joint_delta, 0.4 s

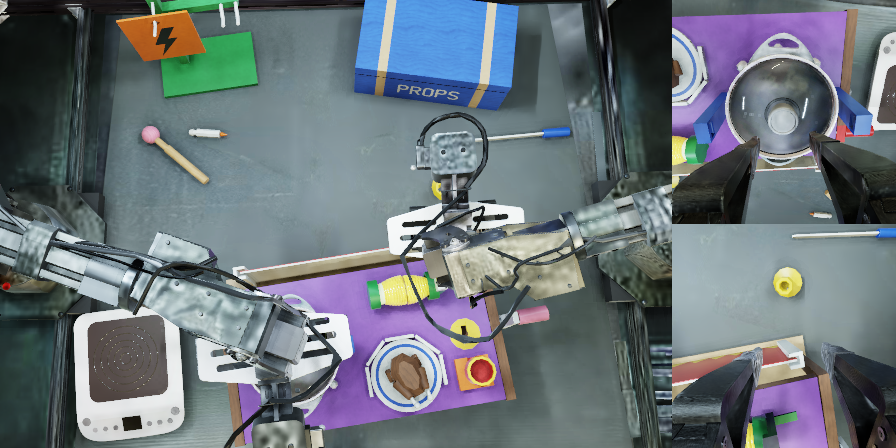R joints 12 5 10 -24 89 104, 8 -131 180, 45 -12 -88, 2 -99 14, 45. L joints -20 11 -13 -6 88 62, -157 74 233, -12 -2 -99, -14 99 0, 39. Camera -163 12 949, 21 1 -98, -2 -100 -1

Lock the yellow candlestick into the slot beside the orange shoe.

R418543529537443451501 L500500500500500500501
